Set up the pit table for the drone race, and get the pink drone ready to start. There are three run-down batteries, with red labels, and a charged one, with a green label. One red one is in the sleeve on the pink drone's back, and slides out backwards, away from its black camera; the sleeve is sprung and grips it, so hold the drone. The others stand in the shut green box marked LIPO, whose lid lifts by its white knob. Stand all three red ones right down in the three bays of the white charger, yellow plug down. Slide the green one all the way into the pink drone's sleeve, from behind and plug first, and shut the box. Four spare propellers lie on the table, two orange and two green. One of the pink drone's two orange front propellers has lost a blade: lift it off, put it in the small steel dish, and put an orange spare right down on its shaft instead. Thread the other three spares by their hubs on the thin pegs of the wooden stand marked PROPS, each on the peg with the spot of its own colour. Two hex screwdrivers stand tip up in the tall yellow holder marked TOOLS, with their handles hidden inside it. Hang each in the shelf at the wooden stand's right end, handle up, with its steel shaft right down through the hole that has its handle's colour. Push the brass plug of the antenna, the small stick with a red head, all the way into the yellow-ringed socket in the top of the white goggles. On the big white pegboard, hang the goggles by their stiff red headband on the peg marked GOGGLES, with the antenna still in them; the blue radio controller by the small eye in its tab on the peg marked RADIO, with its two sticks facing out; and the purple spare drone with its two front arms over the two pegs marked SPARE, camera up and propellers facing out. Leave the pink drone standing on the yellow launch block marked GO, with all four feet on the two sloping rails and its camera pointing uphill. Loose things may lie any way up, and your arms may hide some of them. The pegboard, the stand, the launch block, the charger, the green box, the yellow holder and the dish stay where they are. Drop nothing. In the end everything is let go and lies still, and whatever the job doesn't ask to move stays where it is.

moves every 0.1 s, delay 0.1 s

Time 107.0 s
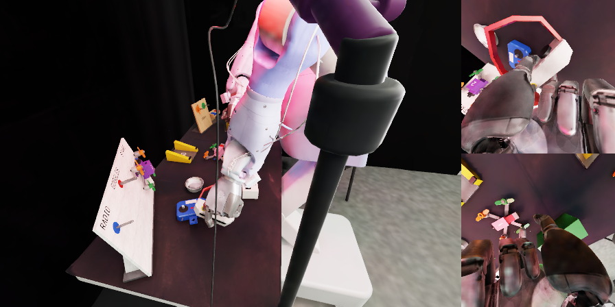C534 R499621486459589518506482598034e542498515 L487629357495596528479526406040e529503355

R507499490e501502508 L489497502507490504500
R507500492499499498500 L489497502507491503500
R508500490499498497500 L488497504507489504500e504504491
R508500491499498498500 L490498503506490503500
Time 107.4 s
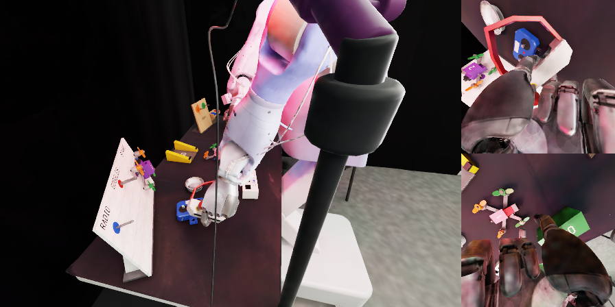C534 R502621482462591516503484599034e542499515 L482627358485592536492536407040e531505349

R508500491499499498500 L489498503507491503500
R508500489498499497500 L488497503508489504500
R507500491499499498500e500503506 L490497503506490504500
R508500491499498498500e500503507 L489497503506491504500
